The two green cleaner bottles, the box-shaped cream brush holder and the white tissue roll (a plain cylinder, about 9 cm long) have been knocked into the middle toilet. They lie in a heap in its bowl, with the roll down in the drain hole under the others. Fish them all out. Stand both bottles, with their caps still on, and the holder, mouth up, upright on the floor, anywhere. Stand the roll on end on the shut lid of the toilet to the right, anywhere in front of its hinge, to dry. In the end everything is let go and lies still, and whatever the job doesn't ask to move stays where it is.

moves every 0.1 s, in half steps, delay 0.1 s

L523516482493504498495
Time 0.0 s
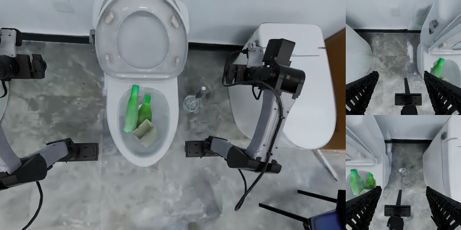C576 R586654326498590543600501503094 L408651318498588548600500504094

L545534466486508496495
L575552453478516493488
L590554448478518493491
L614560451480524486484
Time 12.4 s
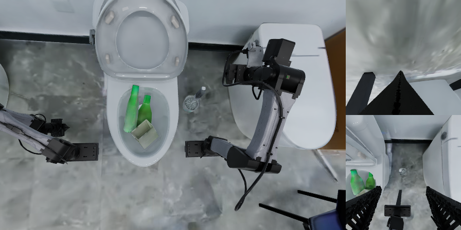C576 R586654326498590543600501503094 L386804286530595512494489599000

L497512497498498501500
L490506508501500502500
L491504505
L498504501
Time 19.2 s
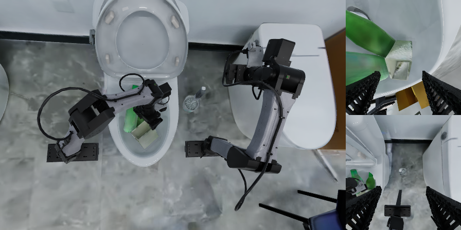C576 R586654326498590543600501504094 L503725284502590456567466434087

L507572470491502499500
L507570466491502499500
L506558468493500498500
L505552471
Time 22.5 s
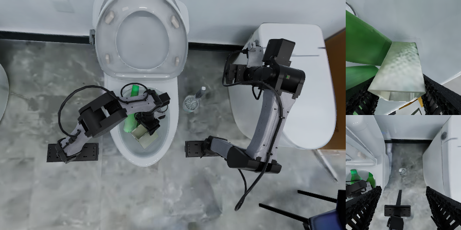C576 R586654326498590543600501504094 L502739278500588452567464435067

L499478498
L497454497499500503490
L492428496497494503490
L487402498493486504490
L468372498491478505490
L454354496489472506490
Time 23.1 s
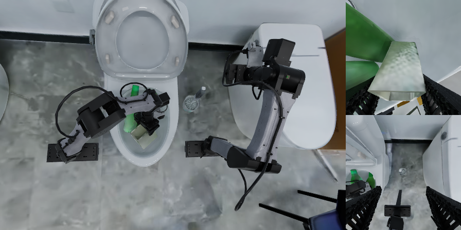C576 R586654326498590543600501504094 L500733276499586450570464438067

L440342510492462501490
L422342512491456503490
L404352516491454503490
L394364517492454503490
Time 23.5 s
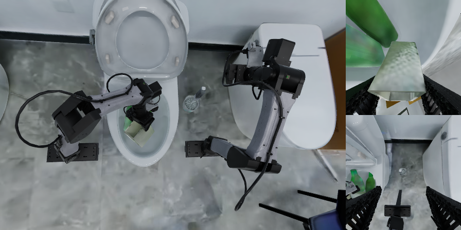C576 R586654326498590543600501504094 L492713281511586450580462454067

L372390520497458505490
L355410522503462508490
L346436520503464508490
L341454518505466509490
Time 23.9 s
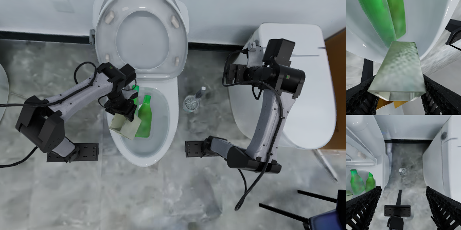C576 R586654326498590543600501504094 L473700288524586454590463477067

L344474515505470509490
L351486510505472509490
L373492505503478509490
L392496501503482508490
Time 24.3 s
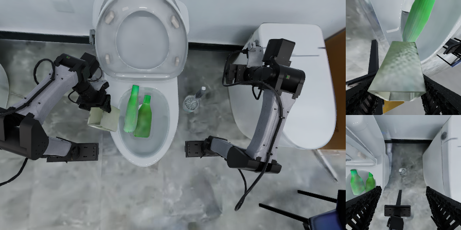C576 R586654326498590543600501504094 L450699293531587461594466500067

L427494495502492506490
L448492490504498505490
L468490488503502503490
L475490487
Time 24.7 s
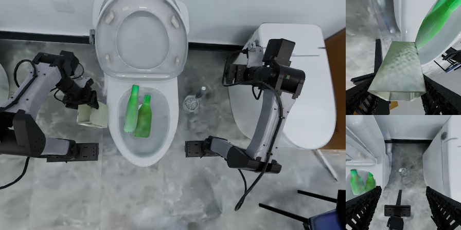C576 R586654326498590543600501504094 L442701294533587464594468508067

L485488492
L493484498504502501490
L495484497
L495484497
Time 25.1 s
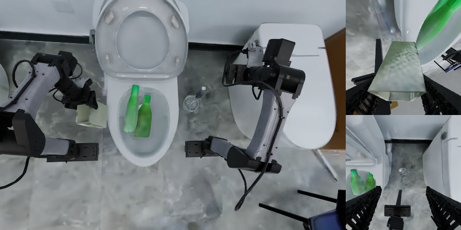C576 R586654326498590543600501504094 L442701294533587464594467508067

L495484497
L495484497
L495484497
L495486497
L495486497
L496490499
L496494499
L496494501
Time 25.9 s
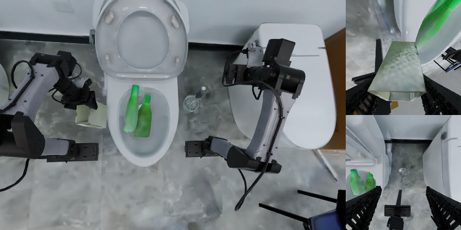C576 R586654326498590543600501504094 L442700294533587465594467507067

L496494501
L496494501
L496496501
L496496501
L496496501
L496496501
L496496501
L496496499
L496498499
L498498501
L498498501
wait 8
L469520508501496504490
L440540516501492508490
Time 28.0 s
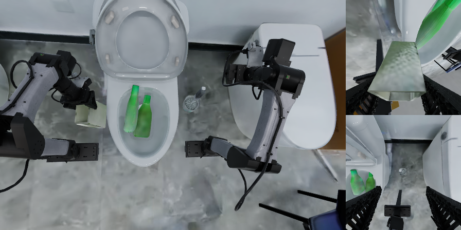C576 R586654326498590543600501504094 L441699294533588465594468507067

L412564521501482510490
L402586523500478513490
L395616521496472514490
L389634523496468514490
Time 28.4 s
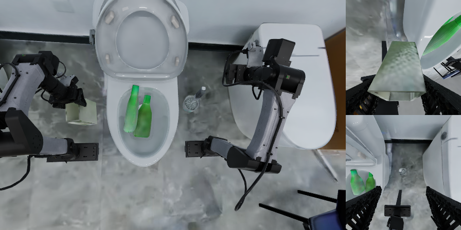C576 R586654326498590543600501504094 L426706297533590470594473522067

L392650518495462516490
L395656514495458516490
L403660507497458516490
L408662504498458518490
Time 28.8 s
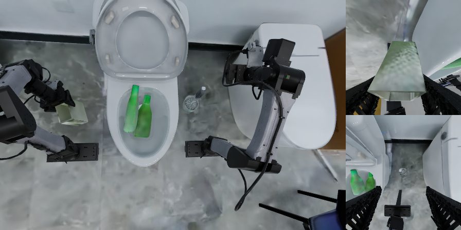C576 R586654326498590543600501504094 L409726298535590474587479544067

L406662509500458519490
L401660514501456521490
L404662509501456521490
L403660507499456522490
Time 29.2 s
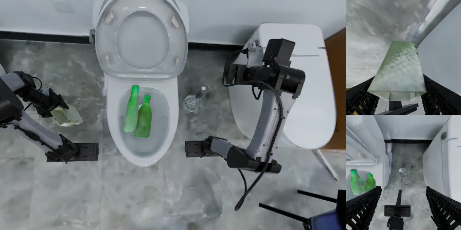C576 R586654326498590543600501504094 L396748298535591479576485563067

L406660504499456522490
L411660499499454522490
L421658491498456520490
L428656486498458518490
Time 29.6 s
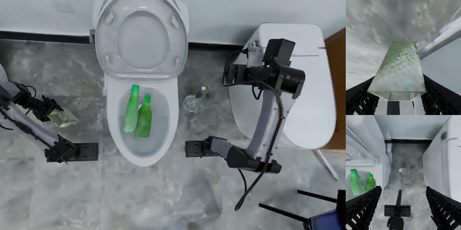C576 R586654326498590543600501504094 L382770298533593486561490578067

L442650486497464516490
L455646486496470514490
L478630484497478510490
L492620484496484506490
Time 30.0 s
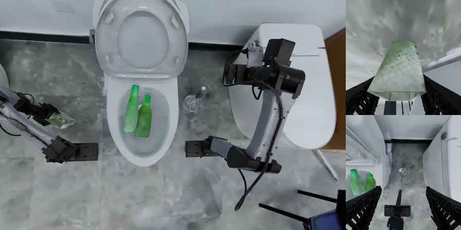C576 R586654326498590543600501504094 L373791297530595490550493587067

L507600483497490503490
L513590483496494501490
L517570482494494502490
L517560482494494500490
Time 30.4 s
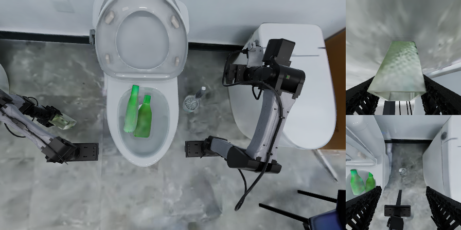C576 R586654326498590543600501504094 L372802297530595491548493587067

L519546481494494500490
L521542480496494499490
L528530482497496497490
L533522487498498494490
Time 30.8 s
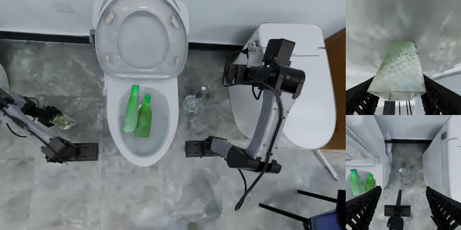C576 R586654326498590543600501504094 L371804297530595491548494588067

L532522487498498494490
L532522487498498494490
L529522486496496495490
L529522486496496495490
L529522486496496495490
L530522483496496495490
L532522483496496495490
L530520483498496494490
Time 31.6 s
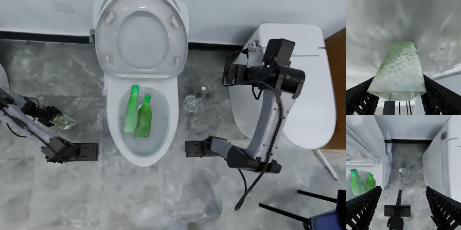C576 R586654326498590543600501504094 L371804297530595491548494588067

L528520484498496494490
L528520484498496494490
L529520486498498494490
L529520486498498494490
L529520486498498494490
L529518486498496494490
L527518487498496494490
L527518487498498494490
L527518487
L529518486
R482508502501508502500 L527518487498496494514
R463518502503516501500 L527518487498496494514
R429538501497518505500 L528512488499498496527
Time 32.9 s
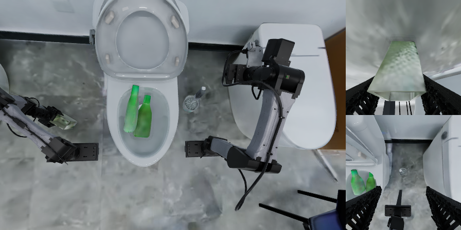C576 R583655326497591542600502503094 L371805297530595491548494588078

R411546500498520507500 L526508489499498496516
R390564506492520509494 L528506488498498494508
R376582508486522509494 L527504487498496494500
R367588505486520509494 L525490481496498493500
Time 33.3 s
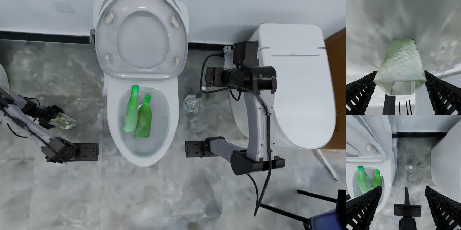C576 R563666324493594534600506505089 L371805297530595491548494588093

R362590504486520509500 L525478475492498490500
R363588500487520511495 L518456479493500492500
R362584498489520510500 L506438485494500494500
R357586489487520513500 L491420492
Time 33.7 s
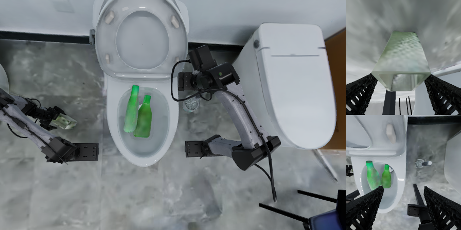C576 R539680321489597524599510504084 L374801295534593488548494588093

R349590479484516516500 L484414495
R346582481485516518500 L490420491
R342574484486514520500 L498428488495502497500
R344576481487514517500 L506448485495502497500
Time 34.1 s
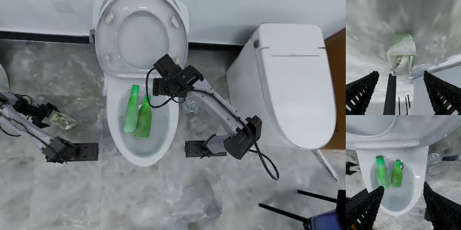C576 R516695317486598515599514501084 L369789297532594489547494588093

R342572482489512518500 L509462484
R355572484491510518500 L511476483497502499500
R372576489492508515500 L509484484
R403572493493508511500 L508494493500500500500
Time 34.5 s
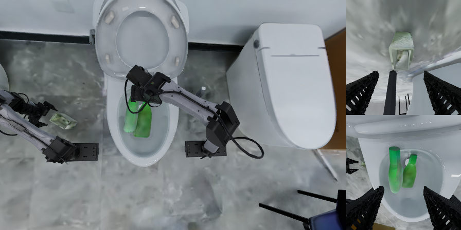C576 R495709312482598509598518500084 L369785297533594489547494588093

R425568496494506508500 L504502505503498501500
R460554495495506504500 L502502506
R485546492496504499500 L501502504
R496532493495504497500 L501502504
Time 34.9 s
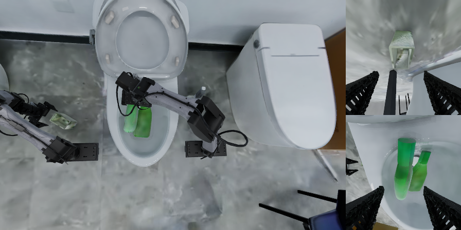C576 R488718311481598508598519498084 L369785297533594489547494588093

R502532489494502496500 L501502504
R508520493496502495500 L501502504
R513508500498502494500 L501502504
R512506498498502494500
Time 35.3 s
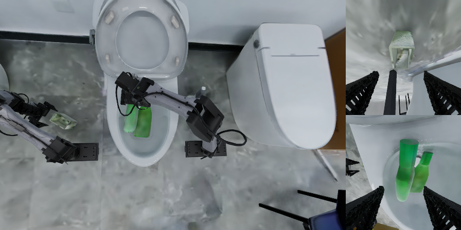C576 R487719312480598508598520498084 L369785297533594489547494588093

R512506498498502494500
R509506497
R509506497
R509506497
R509506497
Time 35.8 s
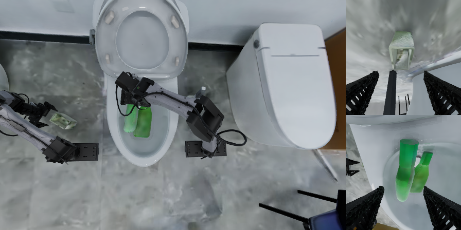C576 R487719312480598508598520498084 L370785297532594490547494588093

R509506497
R509506497
R508506497
R508506497
R508506497
R508506499
R508506499
R501520502504506499500
R493536504506508500500
R492554507508510499500
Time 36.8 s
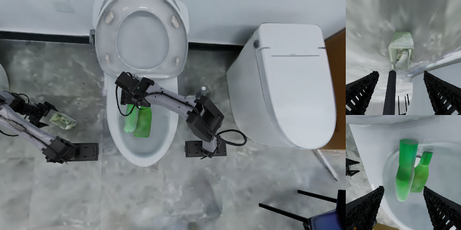C576 R488720312481598508598519497084 L370785297532594490546494588093

R487564506509508501500
R487570504506506500500
R487570506506504500500
R486562509
